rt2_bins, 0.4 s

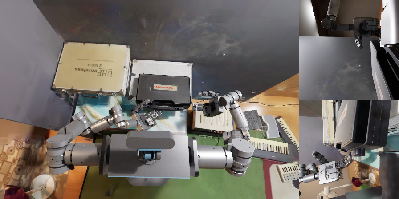R 408 -367 311, 17 98 7, 71 -18 69, 119, tips -103 -17 160, -179 -143 143, -158 -168 144, -51 -80 43, -35 -101 42. L 324 -26 372, 53 -71 47, -35 -68 -64, 164, tips -105 8 160, -202 185 112, -177 206 118, -47 84 41, -28 103 41. Camera -13 3 1482, 34 0 -94, 2 -100 1

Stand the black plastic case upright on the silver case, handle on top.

0 129 136 127 128 128 128 68 128 128 128 128 128 128 128 128 128 128 128 128 128 128 128 132 128 146 127 129 130 9 128 128 128 128 128 128 128 128 128 128 128 128 128 128 128
